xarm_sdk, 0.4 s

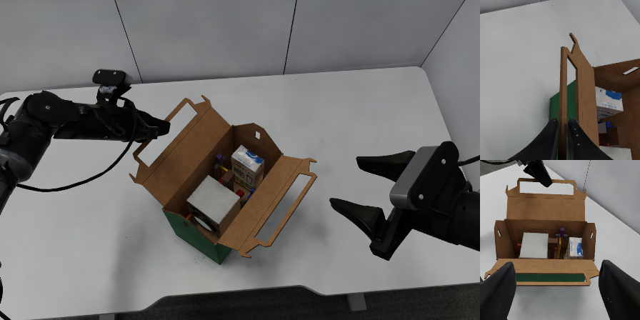R 191 -168 404, 57 65 -51, 78 -63 6, 60. L 396 114 241, 32 -67 -67, -55 -71 44, 5. Camera 12 -15 845, 45 -2 -89, -5 -100 0
right.set_servo_cartesian([191.3, -167.7, 404.1, 172.9, -59.4, 57.2])
right.set_gripper_position(514)
left.set_servo_cartesian([396.1, 113.9, 240.9, 146.6, -36.6, -16.5])
left.set_gripper_position(46)

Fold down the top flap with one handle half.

right.set_servo_cartesian([191.3, -167.7, 404.1, 172.8, -59.3, 57.2])
left.set_servo_cartesian([386.7, 102.0, 253.0, 148.6, -37.0, -17.7])
left.set_gripper_position(0)
